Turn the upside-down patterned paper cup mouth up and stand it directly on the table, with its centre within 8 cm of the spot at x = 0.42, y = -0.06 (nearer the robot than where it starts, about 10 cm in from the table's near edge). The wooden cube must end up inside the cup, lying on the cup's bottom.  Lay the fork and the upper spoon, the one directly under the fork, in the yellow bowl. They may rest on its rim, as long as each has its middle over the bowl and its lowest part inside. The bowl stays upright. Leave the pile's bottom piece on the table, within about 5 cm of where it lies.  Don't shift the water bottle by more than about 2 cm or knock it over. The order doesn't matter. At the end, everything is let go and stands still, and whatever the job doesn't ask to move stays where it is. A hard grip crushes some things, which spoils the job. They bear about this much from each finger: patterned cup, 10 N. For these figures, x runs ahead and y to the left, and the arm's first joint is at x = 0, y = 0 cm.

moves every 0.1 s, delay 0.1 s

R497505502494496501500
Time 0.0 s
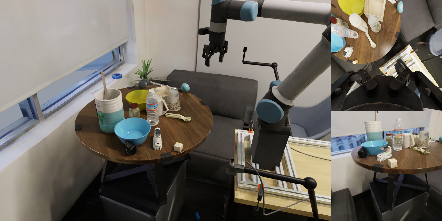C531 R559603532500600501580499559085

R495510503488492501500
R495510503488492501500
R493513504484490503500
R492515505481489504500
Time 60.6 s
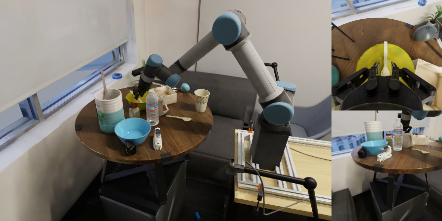C531 R459666569463587532565499576036

R498474502
R497473502501500502524
R497472502501500502524
R497470502501500502524
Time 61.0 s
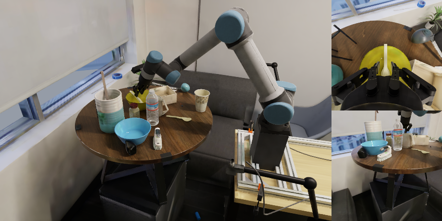C531 R459661569463587532565499576037

R497473502500500501524
R497472502500500501532
R497471502500500501523
R497470502500500501523
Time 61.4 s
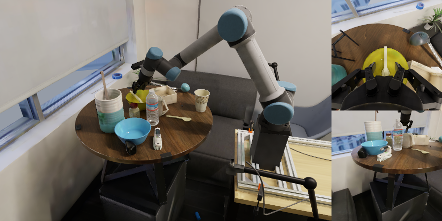C531 R459657569463587532565499576061

R498473502501500502521
R498473502501500502510
R498473502
R498477502
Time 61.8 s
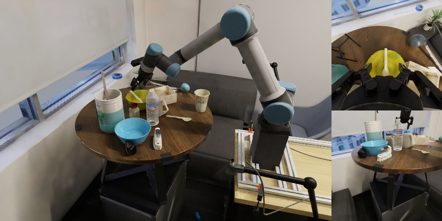C531 R459651569463587532565500576083

R497481502
R497486502
R497489502
R498490502
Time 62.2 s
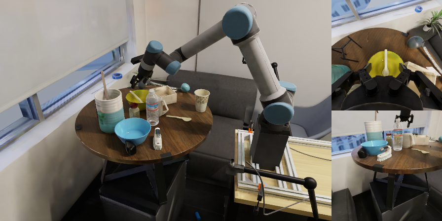C531 R459649569463587532565500576085

R498491502
R498492502
R498494502
R499497501
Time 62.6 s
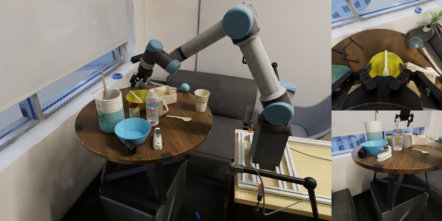C531 R458647569462587533565500576085

hold
hold
hold
hold
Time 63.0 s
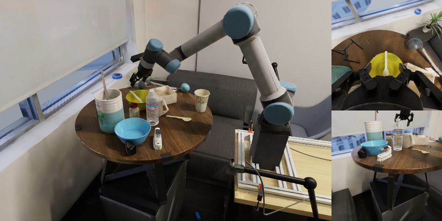C531 R458646569462586533565500576085

hold
hold
hold
hold
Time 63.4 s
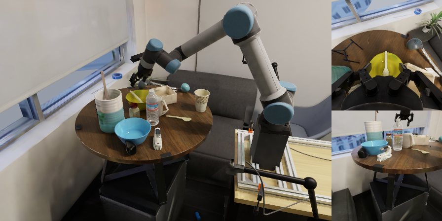C531 R458646569462586533565500576085

hold
hold
hold
hold
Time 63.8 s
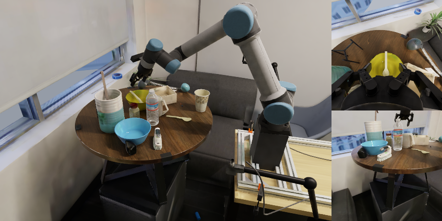C531 R458646569462586533565500576085

hold
hold
hold
hold
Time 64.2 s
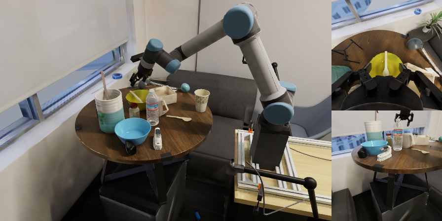C531 R458646569462586533565500576085

done
